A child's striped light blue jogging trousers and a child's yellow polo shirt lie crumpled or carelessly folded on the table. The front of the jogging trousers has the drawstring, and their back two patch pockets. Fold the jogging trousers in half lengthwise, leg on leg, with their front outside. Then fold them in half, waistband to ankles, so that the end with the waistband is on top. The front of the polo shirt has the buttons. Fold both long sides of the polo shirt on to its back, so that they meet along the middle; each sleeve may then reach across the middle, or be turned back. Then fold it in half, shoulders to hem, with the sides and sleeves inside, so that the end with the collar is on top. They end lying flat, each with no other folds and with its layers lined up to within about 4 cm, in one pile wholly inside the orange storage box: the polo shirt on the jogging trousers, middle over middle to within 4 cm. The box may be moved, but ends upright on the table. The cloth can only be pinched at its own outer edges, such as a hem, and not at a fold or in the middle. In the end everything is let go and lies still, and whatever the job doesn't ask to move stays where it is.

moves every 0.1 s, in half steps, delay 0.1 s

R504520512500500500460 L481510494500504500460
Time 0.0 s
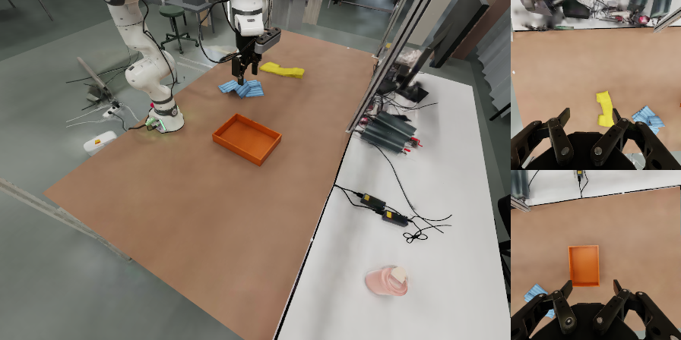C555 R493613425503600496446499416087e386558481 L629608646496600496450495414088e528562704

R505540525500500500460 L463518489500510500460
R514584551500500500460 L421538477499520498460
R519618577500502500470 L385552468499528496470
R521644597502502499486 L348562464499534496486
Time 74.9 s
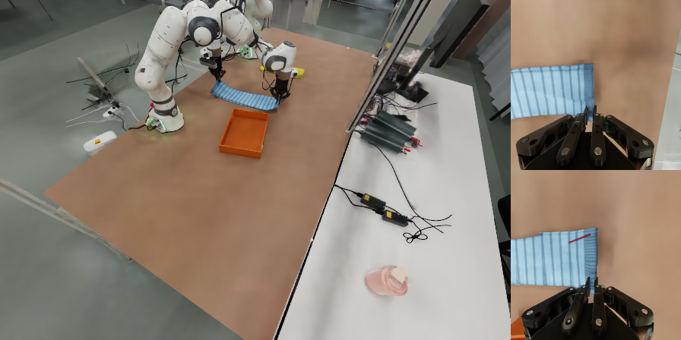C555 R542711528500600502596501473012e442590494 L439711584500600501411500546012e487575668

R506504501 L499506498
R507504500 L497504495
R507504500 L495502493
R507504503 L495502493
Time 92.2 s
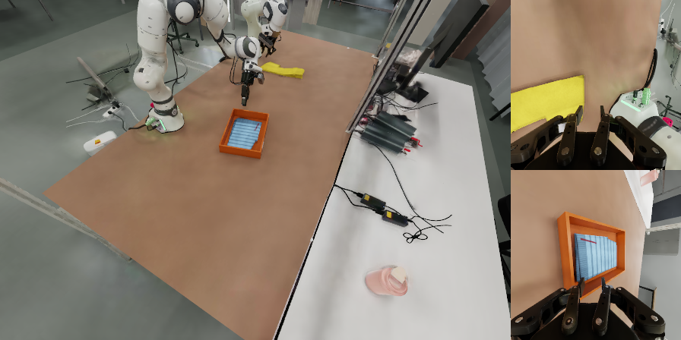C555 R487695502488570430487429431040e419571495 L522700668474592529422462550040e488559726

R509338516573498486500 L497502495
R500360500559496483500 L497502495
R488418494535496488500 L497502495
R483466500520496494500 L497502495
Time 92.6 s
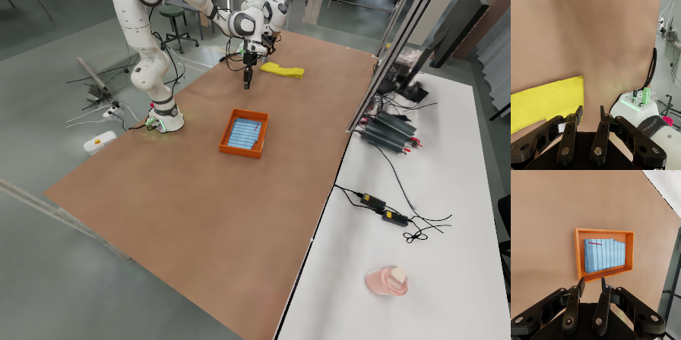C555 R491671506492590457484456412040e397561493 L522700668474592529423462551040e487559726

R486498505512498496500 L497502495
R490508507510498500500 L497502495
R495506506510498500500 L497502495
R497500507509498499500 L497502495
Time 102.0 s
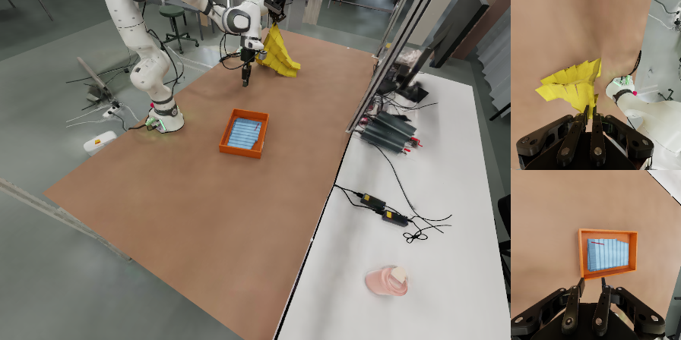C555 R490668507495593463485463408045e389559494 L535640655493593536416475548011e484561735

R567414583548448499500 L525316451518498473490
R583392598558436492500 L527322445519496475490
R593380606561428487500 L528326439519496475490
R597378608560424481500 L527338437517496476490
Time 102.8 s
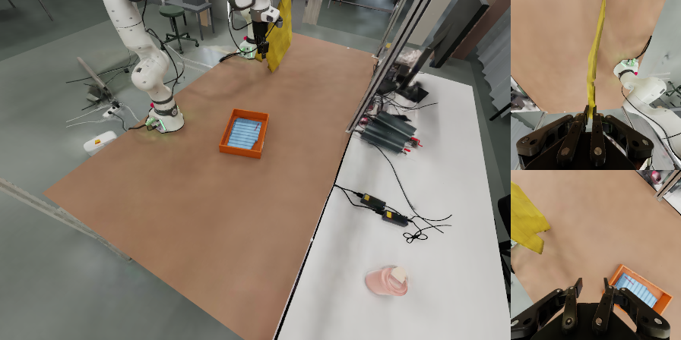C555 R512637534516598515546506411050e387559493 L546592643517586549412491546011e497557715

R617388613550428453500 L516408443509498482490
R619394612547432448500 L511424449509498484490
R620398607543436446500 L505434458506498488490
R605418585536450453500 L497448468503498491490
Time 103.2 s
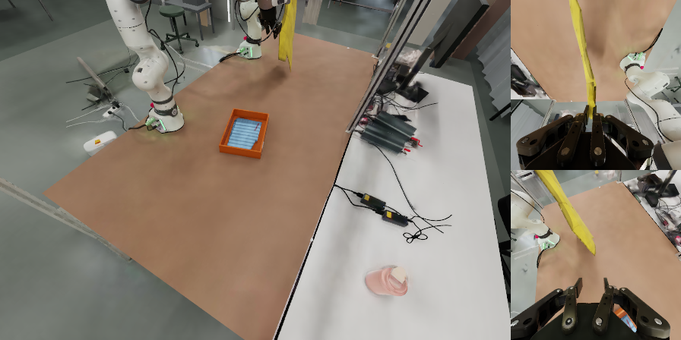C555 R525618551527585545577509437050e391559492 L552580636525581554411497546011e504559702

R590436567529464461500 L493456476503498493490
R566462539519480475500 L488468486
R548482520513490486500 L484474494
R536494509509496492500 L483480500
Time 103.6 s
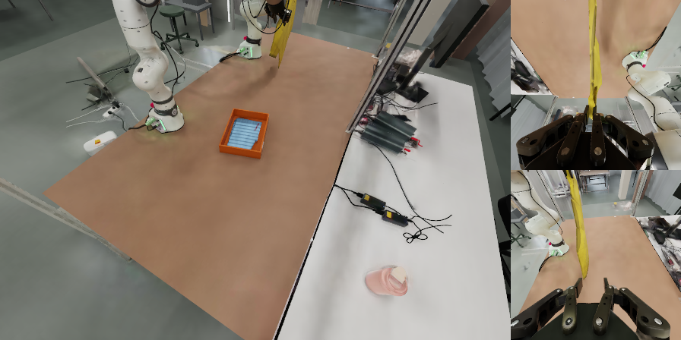C555 R534609560531574560588501453050e398561492 L554577632527579556411498545011e508560694

R529498504508498494500 L481480504
R526500502507498495500 L481482504
R526500502508500497500 L481482504
R524502500506500498500 L482486503
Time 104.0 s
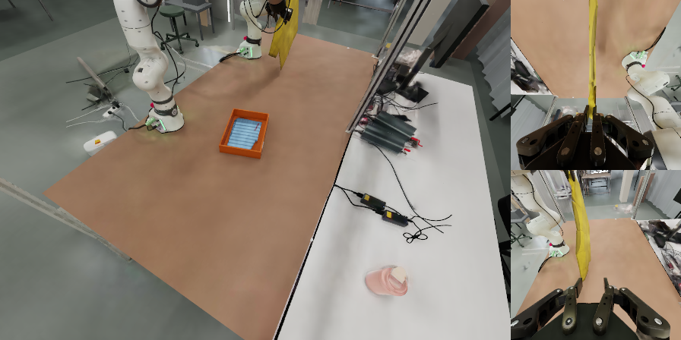C555 R535608561531573561589500454050e399561492 L553576632526579556411498545011e508561693

R519502499 L490490502
R510502500 L496496501
R504498502
R497496502
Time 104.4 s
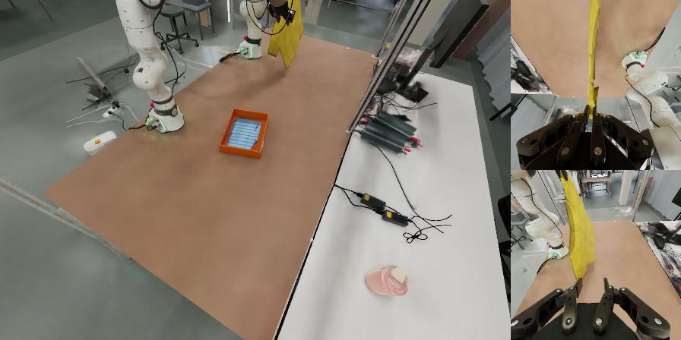C555 R538609561531571563589501454050e402562492 L551574632527579555411500545011e508561693

R496496501
R494498499
R495500496
R495500496
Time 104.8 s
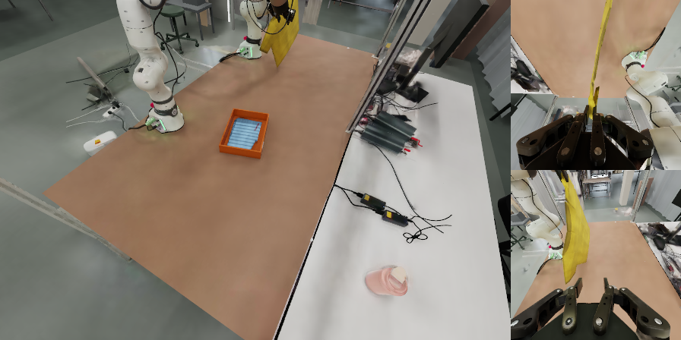C555 R538608562531571563589501455050e402562492 L551574632527579555411500545011e508561693

R495500496
R495500496
R495500496
R495500496
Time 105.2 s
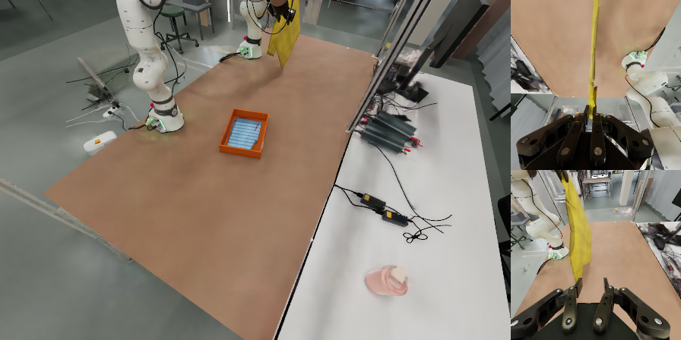C555 R538608561531571563589501455050e402562492 L551574632527579555411499545011e508561693

R493500497
R494500499
R494500499
R494500499
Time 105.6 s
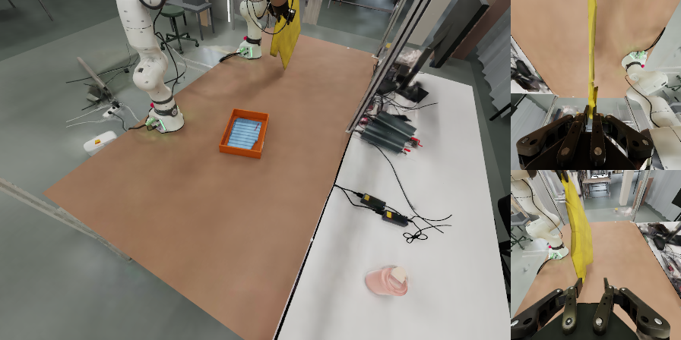C555 R538608561532571563589501455050e402562492 L551574632527579555411499545011e508561693

R494502499
R496502498
R496504498
R496502498
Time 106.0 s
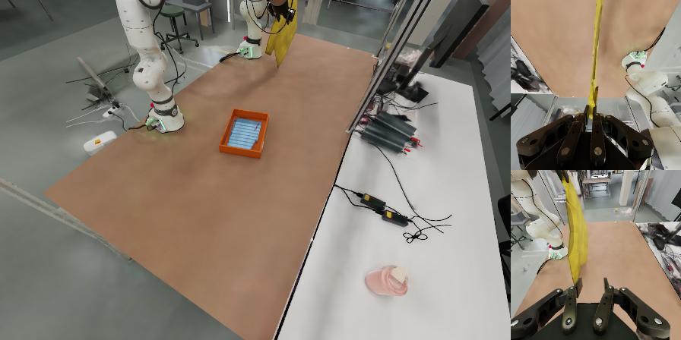C555 R538608561532571563589501455050e402562492 L551574632527579555411499545011e508561693

hold
hold
hold
hold
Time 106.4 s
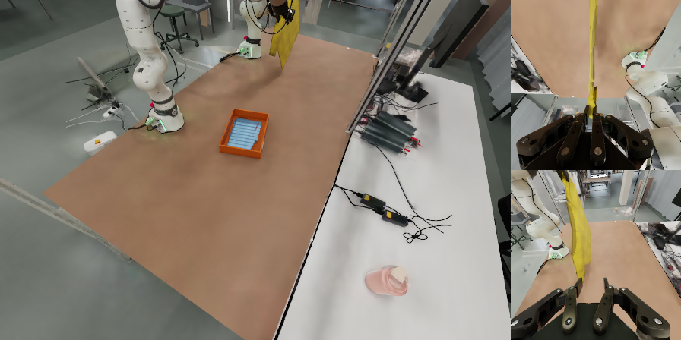C555 R538608561532571563589501455050e401562492 L551574632527579555411499545011e508561693

hold
hold
hold
hold
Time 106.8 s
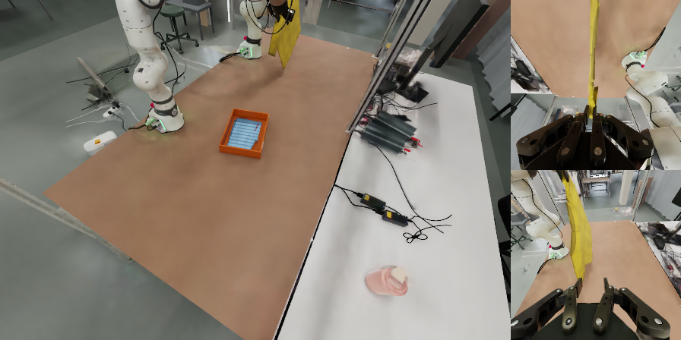C555 R538608561532571563589501454050e401562492 L551574632527579555411499545011e508561693

hold
hold
hold
hold
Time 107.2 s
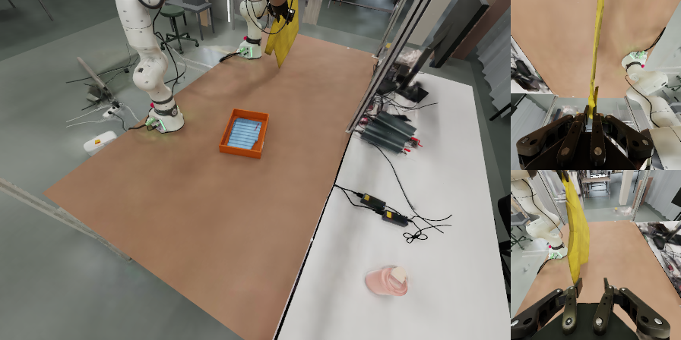C555 R538608561532571563589501454050e401562492 L551574632527579555411499545011e508561693

hold
hold
hold
hold
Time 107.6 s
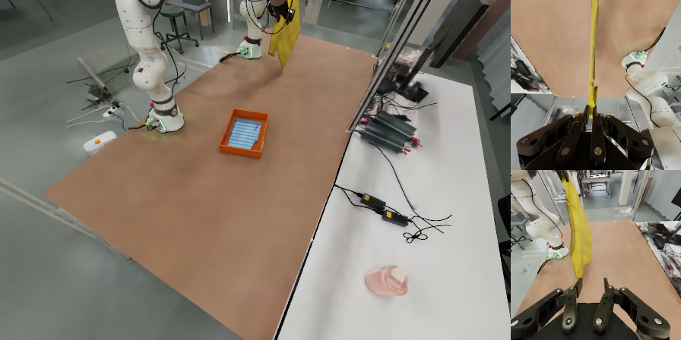C555 R538608561532571563589501454050e401562492 L551574632527579555411499545011e508561693

hold
hold
hold
hold
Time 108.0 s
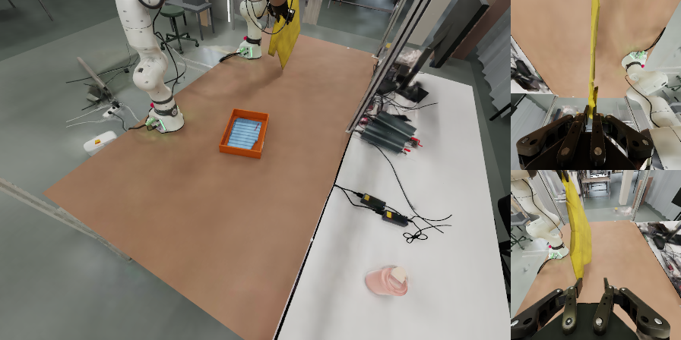C555 R538608561532571563589501454050e401562492 L551574632527579555411499545011e508561693

hold
hold
hold
hold
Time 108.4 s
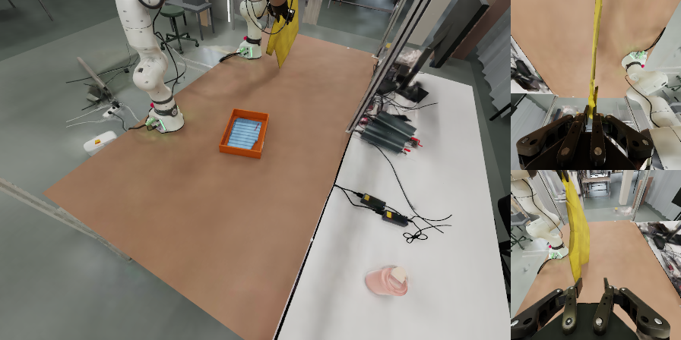C555 R538608561532571563589501454050e401562492 L551574632527579555411499545011e508561693

hold
hold
hold
hold
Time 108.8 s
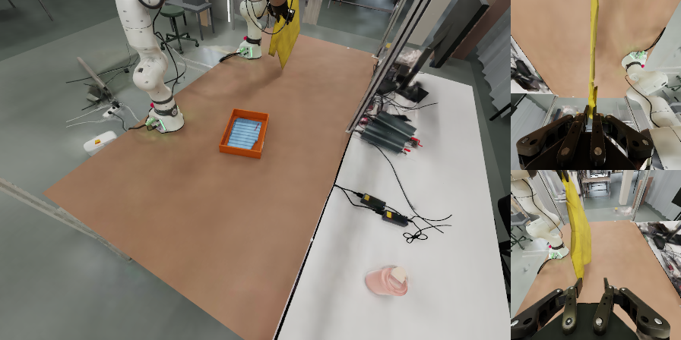C555 R538608561532571563589501454050e401562492 L551574632527579555411499545011e508561693

hold
hold
hold
hold
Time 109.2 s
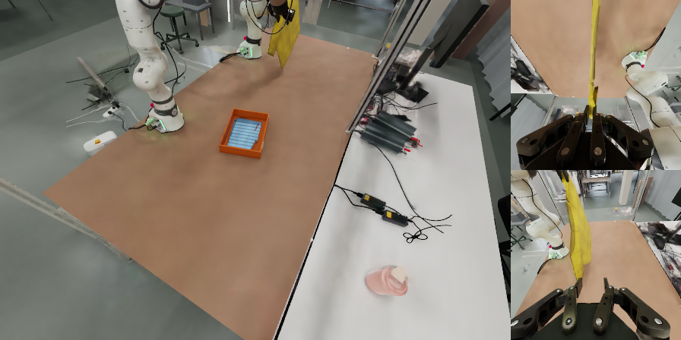C555 R538608561532571563589501454050e401562492 L551574632527579555411499545011e508561693

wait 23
R492508513
R483516524
R464536549
R446554569
R432566584
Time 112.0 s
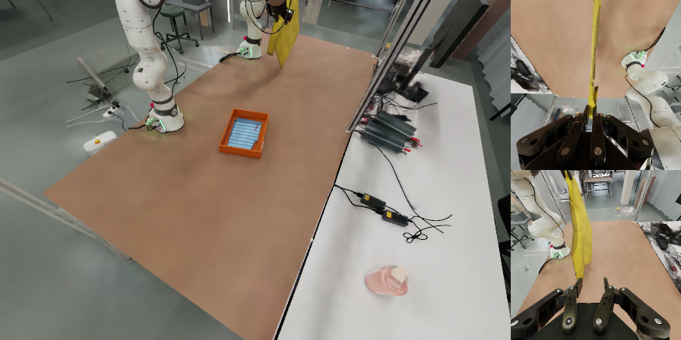C555 R535610565530571563590501456050e401562492 L551574632527579555411499545011e508561693

R422570591
R429558573
R442546550502506499500
R463526521502506499500
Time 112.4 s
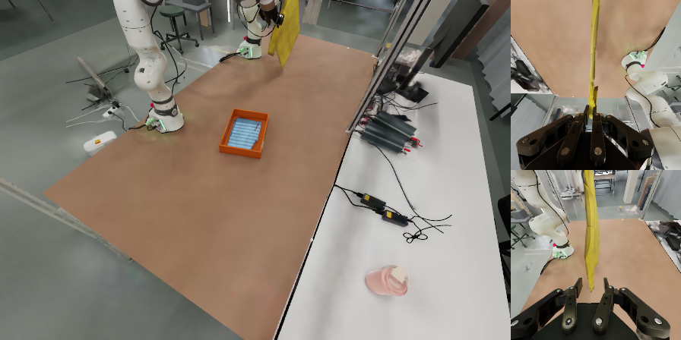C555 R526619579529572563590501457050e397561495 L551574632527579555411499545011e508561693

R480512502502506499500
R491504494502506499500
R494500495502506499500
R495500496502506499500
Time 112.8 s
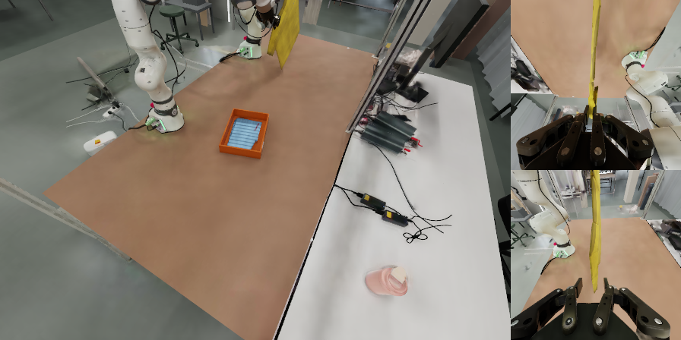C555 R523622581530572563590500457050e395561495 L551574632527579555411499545011e508561693

R495502496502506499500
R493502497
R493502497
R494500499
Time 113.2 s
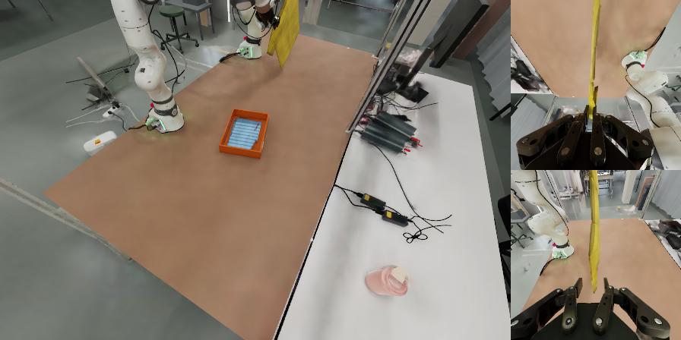C555 R523622581531571563589500455050e395560495 L551574632527579555411500545011e508561693

hold
hold
hold
hold
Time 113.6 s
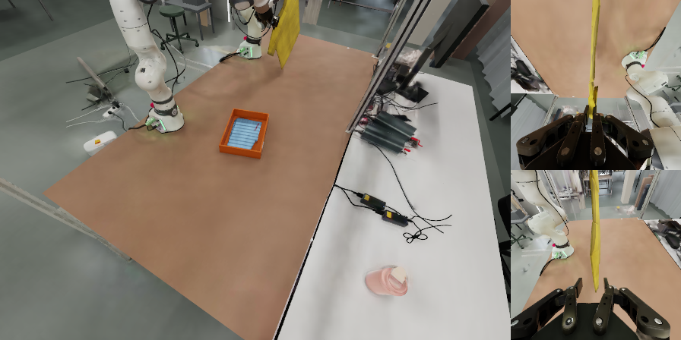C555 R522622581532571562589500454050e393560495 L551574632527579555411500545011e508561693

hold
hold
hold
hold
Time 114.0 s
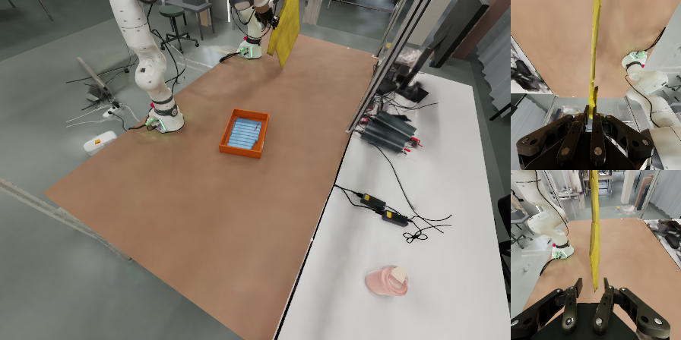C555 R522622581532571562589500454050e393560495 L551574632527579555411500545011e508561693

hold
hold
hold
hold
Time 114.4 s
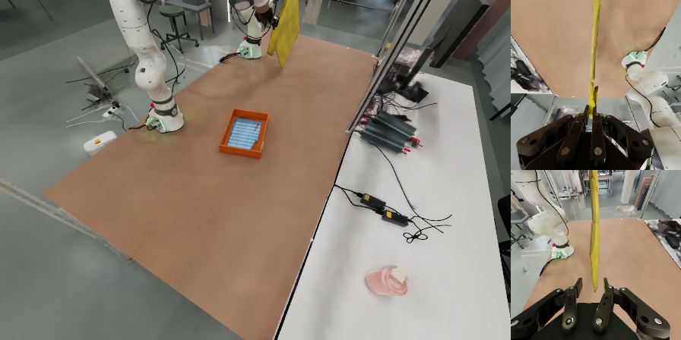C555 R522622581532571562589500454050e393560495 L551574632527579555411500545011e508561693

hold
hold
hold
hold
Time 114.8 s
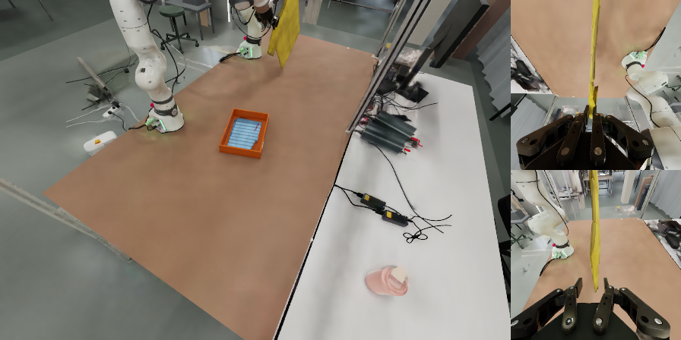C555 R522622581532571562589500454050e393560495 L551574632527579555411500545011e508561693

hold
hold
hold
hold
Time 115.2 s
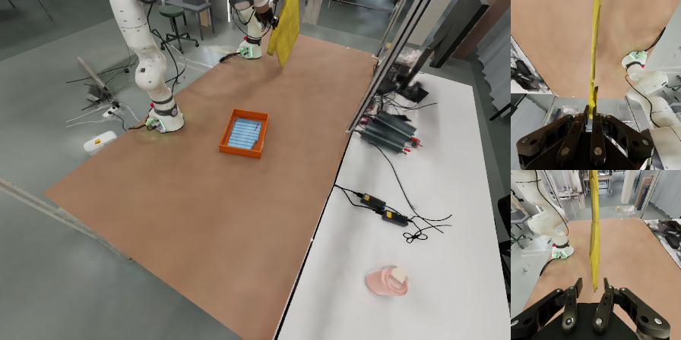C555 R522622581532571562589500454050e393560495 L551574632527579555411500545011e508561693

hold
hold
hold
hold
hold
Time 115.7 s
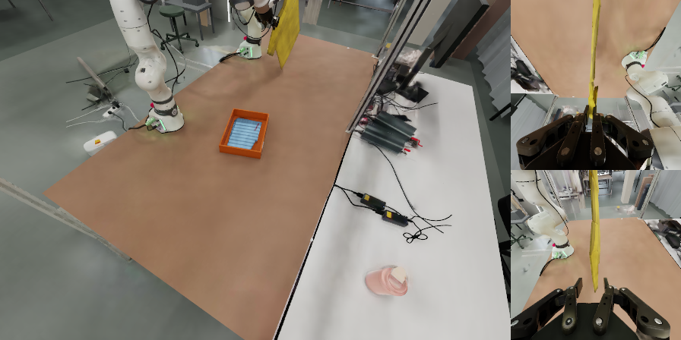C555 R522622581532571562589500454050e394560495 L551574632527579555411500545011e508561693

hold
hold
hold
hold
hold
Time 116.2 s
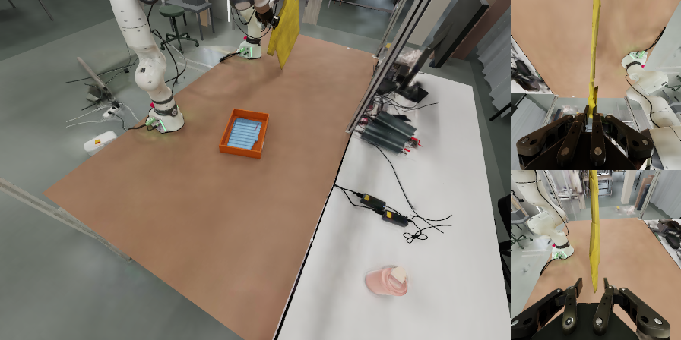C555 R523622581532571563589500454050e394560495 L551574632527579555411500545011e508561693

hold
hold
hold
hold
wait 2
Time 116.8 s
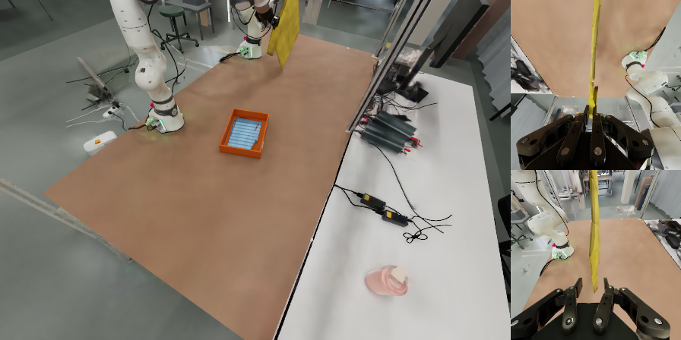C555 R523622581532571563589500454050e394560495 L551574632527579555411500545011e508561693

hold
hold
hold
hold
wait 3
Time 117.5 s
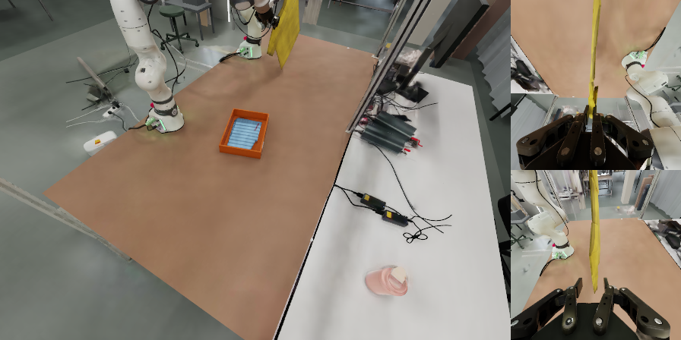C555 R523622581532571563589500454050e394560495 L551574632527579555411500545011e508561693

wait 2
R502516510502506492500
R503534522506514484500
R505562543510526469500
R502590555511534460500
R500592549507530468500
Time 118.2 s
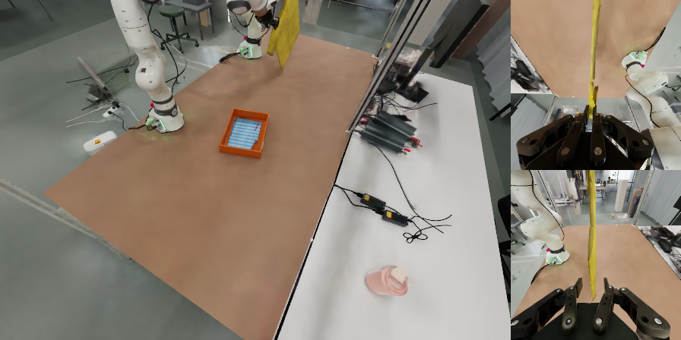C555 R525625586543564563585495448050e395561497 L551574632527579555411499545011e508561693

R502582535502524479500
R518556522499514488500
R534536513502510492500
R542524515501506494500
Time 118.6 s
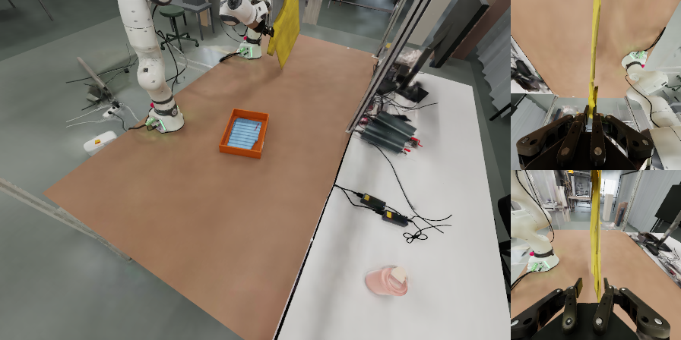C555 R524637594556557560578487439050e400563501 L551574632527579555411499545011e508561693

R543520519502504496500
R533514516
R521506510
R512500504499504496460
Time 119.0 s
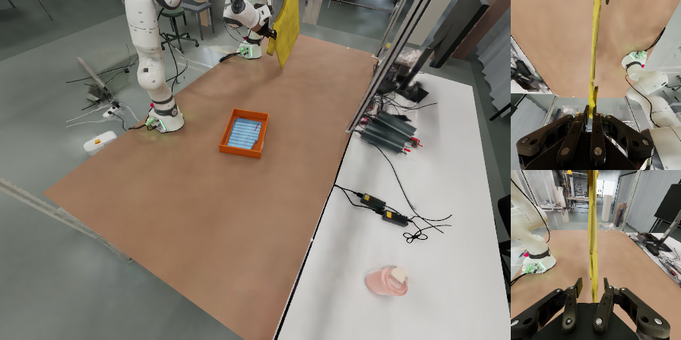C555 R529641596557557560578487439050e406565502 L551574632527579555411499545011e508561693

R506496501499504496460
R502494499499504496460
R502496499498504497467
R502498499499504498484
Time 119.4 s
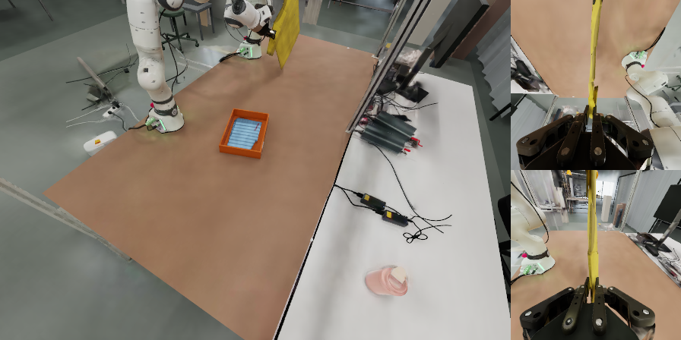C555 R530641596558556559577486438014e407566503 L551574632527579555411499545011e508561693

R502500499499502498488
R502502496500502500488
R502502496500502500488
R502502496
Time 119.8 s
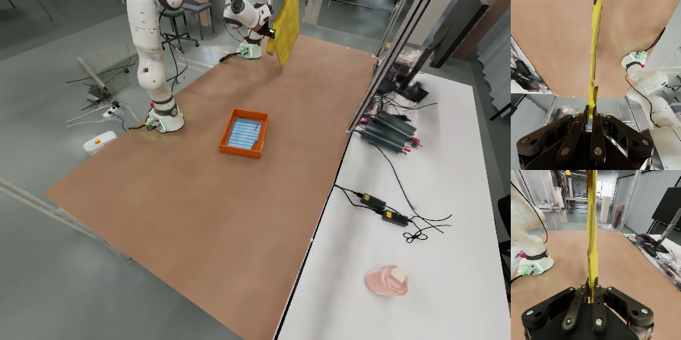C555 R529640597559556559577485437012e407566503 L551574632527579555411499545011e508561693

hold
hold
hold
hold
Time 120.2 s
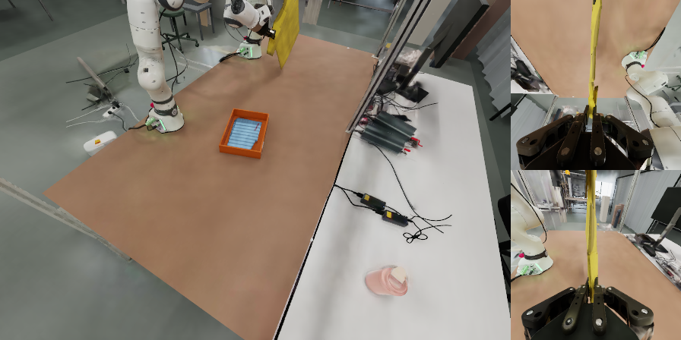C555 R530641596559556558576485437012e407566503 L551574632527579555411499545011e508561693

hold
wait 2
R504496495498500501490 L503502498497500499490
R508494490496500501490 L508504494494500499490
R515488480492498498490 L516508491491500497490
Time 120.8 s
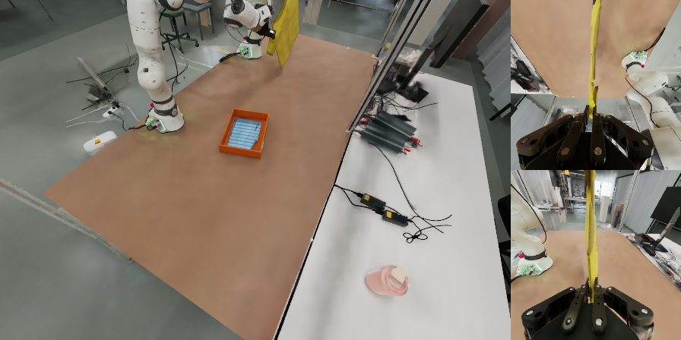C555 R530641596559556558576485437012e407566503 L551574632527579555411500545011e508561693

R516486474490498500490 L520510491487500495490
R523480462484498499490 L527516486483500493490
R526476450480498499490 L530518484479498490490
R533468436476498500490 L538524481472498488490
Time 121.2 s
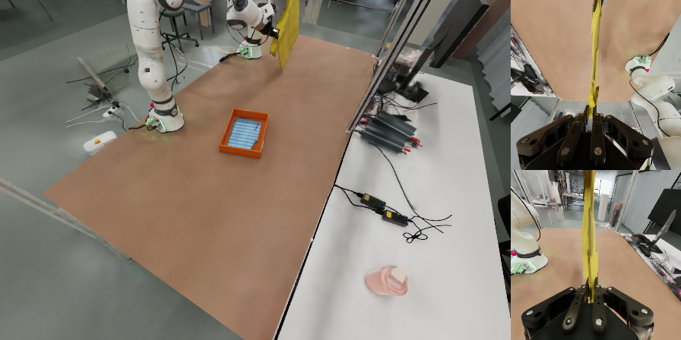C555 R536639592561557555575480437012e407566503 L555576629529583548411504546011e507560696

R535462424471498501490 L545528476468498486490
R545452410466500500490 L553532471463498485490
R554446402463500499490 L557536470460498484490
R566440391459500497490 L564542466453498484490
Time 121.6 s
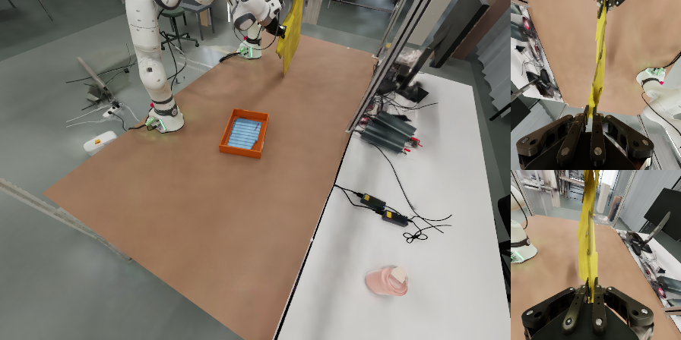C555 R544634581562564546575470441012e407565502 L563579623534588533412517545011e504558704

R574438383454500497490 L569546462449498482490
R583436374450500498490 L574550459444498483490
R593434370448500499490 L577552456441498482490
R601438372448502499490 L573552454441498482490
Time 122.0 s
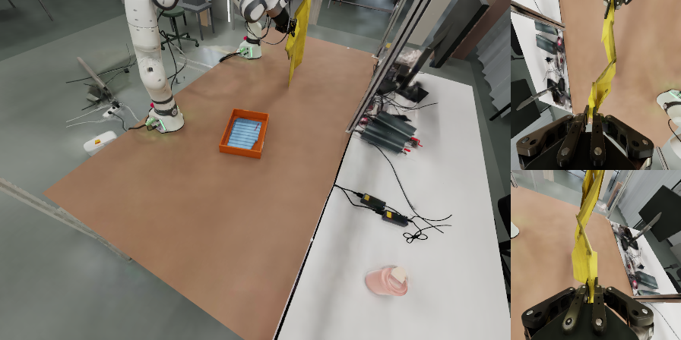C555 R556624564563571531574455450012e408565499 L576584615541591507414536538011e500557715

R609442376447502498490 L570552454443498484490
R609452383450500498490 L561550455446498486490
R608456389453498499490 L554546455450500488490
R601460396456498499490 L546540458454500490490
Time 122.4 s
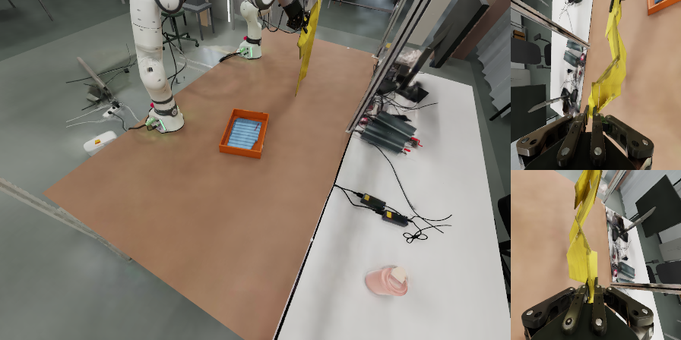C555 R568614546564575514574444461012e414568500 L590591608548585480418552523011e496558724

R591462400458500500490 L540534460460502491490
R581466410461502500490 L533528463465502492490
R572468418466502500490 L527522465469502494490
R560472432470502499490 L519516467475502495490
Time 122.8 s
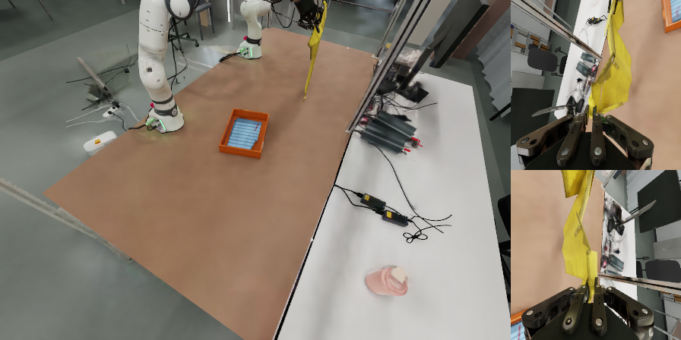C555 R580608534564577501574438473012e424574501 L599596603552576462421560511011e496558727

R552476437473502499490 L513512469481502496490
R540482445478502500490 L506510474486502497490
R532484451481502501490 L502508474489502498490
R522488458486502500490 L497504475494502499490
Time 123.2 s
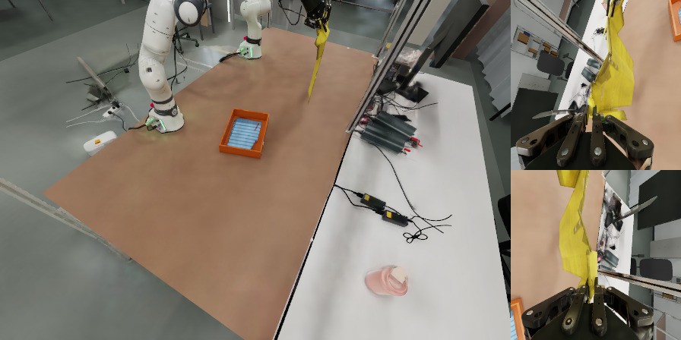C555 R586605528565576495574436479012e430580502 L602598601554570454422562505011e496558727

R515492463488504501490 L494504477
R509496467490504500490 L492502479
R506498469491504501490 L492500479
R504498471491504501490 L492500479
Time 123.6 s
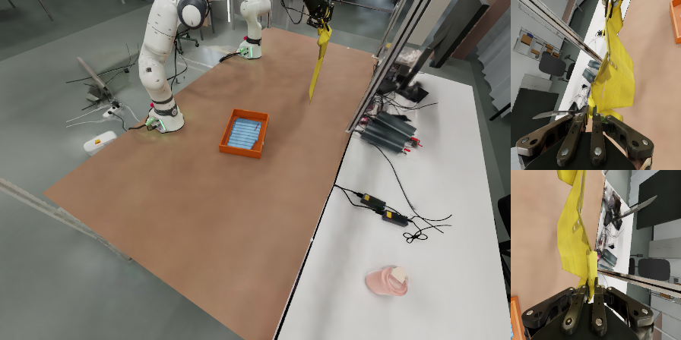C555 R588604527565576494574435480012e433582503 L603599601554569452422563503011e496558728

R504498471491504501490 L492500479
R505498475493502500490 L492500479
R503500483 L494502480
R502502492 L496502483
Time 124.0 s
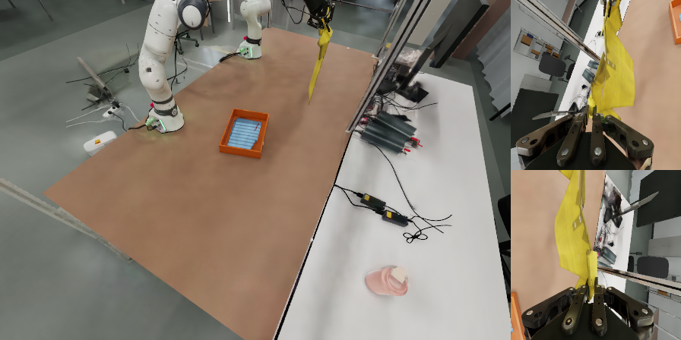C555 R588604524565576490574435481012e433582502 L602599600554569452422563504011e496558727

L501502487
L506500491
R498500504 L508498494
R498500504 L506498498
